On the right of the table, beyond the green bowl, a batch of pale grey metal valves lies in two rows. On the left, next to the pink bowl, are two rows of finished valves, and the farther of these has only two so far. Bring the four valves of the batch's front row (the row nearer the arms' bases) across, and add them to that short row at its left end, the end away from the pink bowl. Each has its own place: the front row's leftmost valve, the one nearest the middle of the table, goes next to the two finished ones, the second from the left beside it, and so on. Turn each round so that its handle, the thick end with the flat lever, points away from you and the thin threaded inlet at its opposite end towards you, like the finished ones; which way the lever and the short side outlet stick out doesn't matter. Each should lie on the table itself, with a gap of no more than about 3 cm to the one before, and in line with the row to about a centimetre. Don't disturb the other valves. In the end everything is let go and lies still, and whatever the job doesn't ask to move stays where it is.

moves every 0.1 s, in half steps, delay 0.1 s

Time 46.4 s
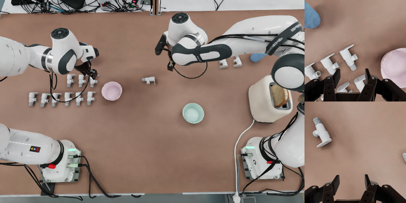C570 R529734389502600499544501590058e606612318 L408733372501600502589500455058e380590287

R597500511503538503500 L592514523497534503500
R596500512503538503500 L593516525497534503500
R596500512503538503500 L592518526497534503500
R594500514503538503500 L592518526495536504500
R594500514504540502500 L590518527497536505500
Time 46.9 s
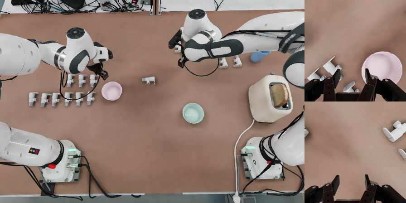C570 R545735393501600498560501580058e612608317 L424733371502600501579499439058e383591289

R593498512504540502500 L592518529497536505500
R593498512504538502500 L593518528498536504500
R593498512503538503500 L593518528498536504500
R591498513504538505500 L593518528498536504500
R591500513504538505500 L593518528498536504500
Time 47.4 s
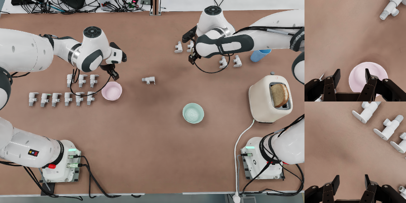C570 R564734398501600498578500563058e618605315 L441733372502600501562499422058e388594294

R591500513504538502500 L596520528498534504500
R591500513504538502500 L596520528498534504500
R588500513504540502500 L597522529498534504500
R587500514504540502500 L597524529500536503500
R588502516504538502500 L597524529500536503500
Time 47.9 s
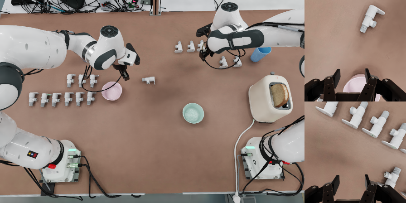C570 R581735403501600498589500545058e623603314 L458732372502600500544499410058e393597300

R588504516504538502500 L597528529500536503500
R588508516504538502500 L597530529500534506500
R587514514504538502500 L597536529501534504500
R581516514505538503500 L594540529500532503500
R558514508505528503500 L572538528500524503500
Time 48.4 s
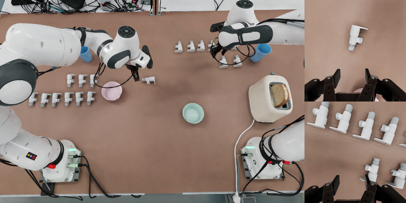C570 R598736408501600498597499525058e626603315 L474734372501600500523500403058e399602305

R548520506504526502500 L560542530500520503500
R538524504504524502500 L552542529500518503500
R534528505504522502500 L548542527500518503500
R529530506504520502500 L544540526500516503500
R521528506503516503500 L535534525500512503500
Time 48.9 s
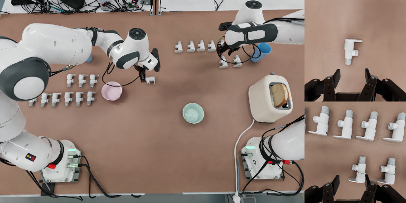C570 R606738409501600499599499514058e628603316 L482738373501600500512499401058e403607310

R515530505503514503500 L528534523501510504500
R510532505504514502500 L524536524501508504500
R508532506504514502500 L521538524503508503500
R508534506503514500500 L520538523501508502500
R507528505503510500500 L518534524501508502500
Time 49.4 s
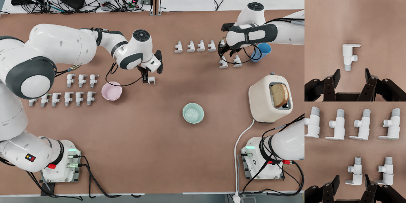C570 R608740409500600499600500509058e629604317 L485740373501600499507499400058e405609312

R504528505503510500500 L518534524501506502500
R502528506504510502500 L517536525501506502500
R502524506504510502500 L515532524
R501522504504508502500 L515530524
R501518504503508500500 L515526524
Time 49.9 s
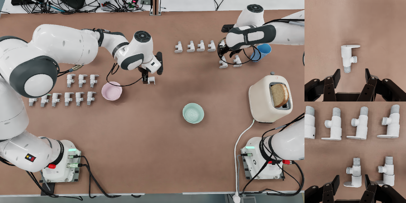C570 R609743409501600498600500506058e629605318 L485743373500600498504498400058e406611314

R500516503503506500500 L515524524
R501514504503506500500 L515522524
R501514504503506500500 L514522522
R500512503 L514522519
R501510502 L511518512
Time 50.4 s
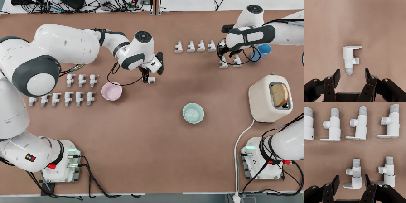C570 R609744410500600499600500503058e629605319 L486744375500600500502500400058e407612315

R502506499 L505512506
hold
L497496500
R502496499 L496492498
R502496499 L495492497
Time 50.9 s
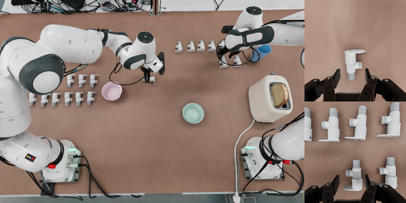C570 R609745410500600500600500502058e629606319 L488747376500600499503499400058e408615317

R502496499 L492494497
R502496499 L492494497
R502496499 L493494495
R502496499 L495494497
R502496499 L495494497
R502496499 L495496497
R502496499 L496498495
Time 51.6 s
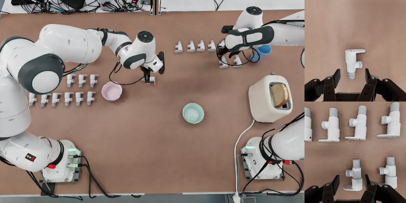C570 R609745410500600500600500502058e629606319 L488746377500600499503499400058e407614317

R502496499 L496500495
R502496499 L496500495
L496500495
hold
hold
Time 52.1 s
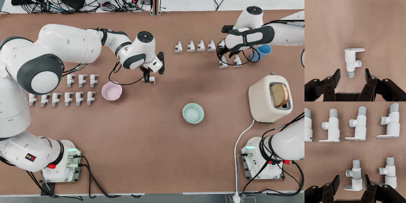C570 R609745410500600500600500502058e629606319 L487746376500600499503499400058e407614317

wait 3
L503502503
L503502503
L503502503
L503502503
R500516500 L504518502
R500530500500498500500 L503532500
R500538503 L504542502
R498544507 L504548502
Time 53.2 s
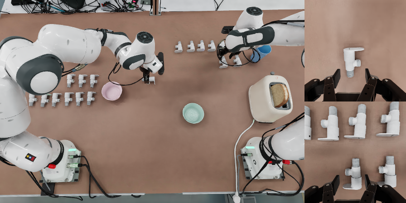C570 R609746409501600499600499503058e629606319 L486746375500600499503499400058e407614317

R498546510 L507546505
R498544513 L510542505
R498536513 L510532505
R496534514 L511530506
R498532515 L511530506
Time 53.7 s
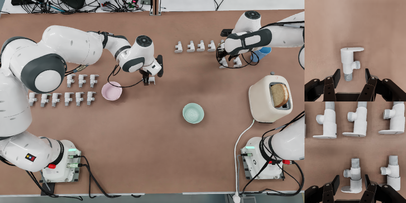C570 R610750408501600499600499503058e628607321 L486752375500600499504499400058e408616318

R498530515 L511528506
R498530515 L511528506
R498530515 L512528508
R498528515 L512524508
R498524515 L512520508
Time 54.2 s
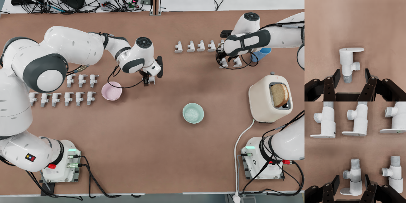C570 R610752408501600499600499503058e628608322 L486754375500600499504499400058e408617319

R496522517 L512516508
R496520517 L512516508
R496518517 L512514508
R496518517 L511510509
R498516515 L509506508
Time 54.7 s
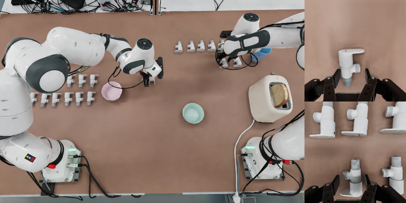C570 R610753408501600499600499503058e628609323 L486756375500600499503499400058e409618320

R498512515 L505502506
R498508513
R499502508
R501498504 L496496498
L496496498
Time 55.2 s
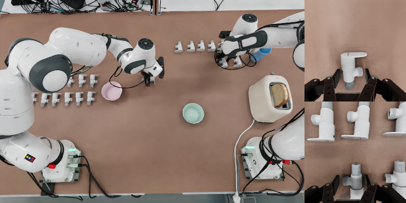C570 R609756410500600500600500503058e628611325 L488757376500600500503500400058e410619320

R502496499 L496496498
R502496496 L496496498
R502498496 L496496498
R502498496 L496496498
R502498496 L496496498
R502498496 L496496498
R502498496 L496496498
R502498496 L496496498
R502498496498498501460 L496496498500498500460
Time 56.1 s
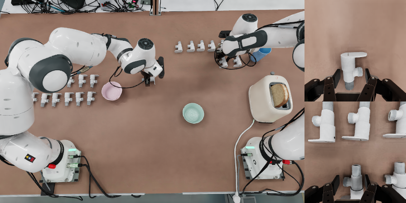C570 R609756411500600500600500504058e628611325 L488757376500600500503500400058e410619320

R502498496498498501460 L496496498500498500460
R500496497498500501460 L496496498500498500460
R497496497500500500460 L496498498500500500460
R497496497500500500460 L497498497500500500460
R497496497500500500460 L497498497500500500460
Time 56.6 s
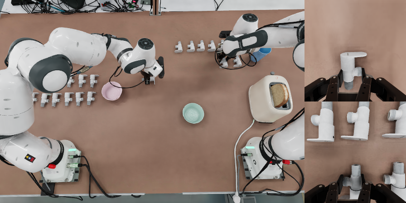C570 R610756410500600500600500504041e628611325 L487756376500600500504500400041e410619320

R497496497 L497498497
R497496497 L497498497
R497496497
R497496497
R496478498 L499478498
R497460500 L500460500
R493436498 L493434498
R488420495 L488418495
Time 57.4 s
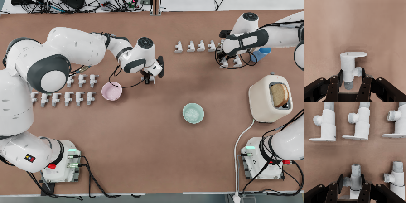C570 R609753410500600499600500505041e628609324 L487754377499600500504500400041e409617319

R471420488501494502490 L468418491499492498490
R456424483501488502490 L451424487497482497490
R441442475501480502490 L435440483495474497490
R431456473500474500490 L425454481493470495490
R427470471500470500490 L421466479493470495490
